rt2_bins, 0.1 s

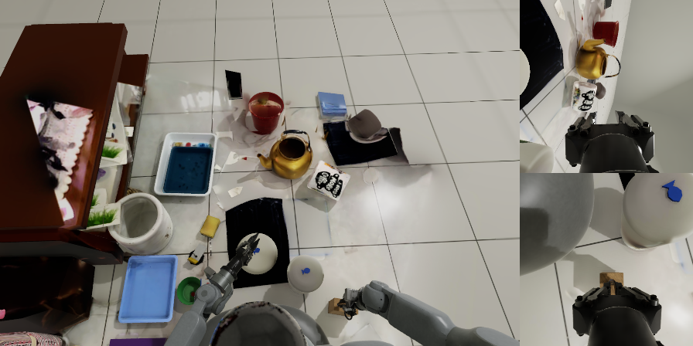R 203 -334 142, 3 20 -98, 98 -19 0, 7. L 443 -3 314, 77 -60 -21, 32 8 95, 36. Camera 66 -1 1542, 48 -2 -88, -4 -100 0

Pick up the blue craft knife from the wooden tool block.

0 128 129 136 128 128 128 255 128 128 128 128 128 128 159
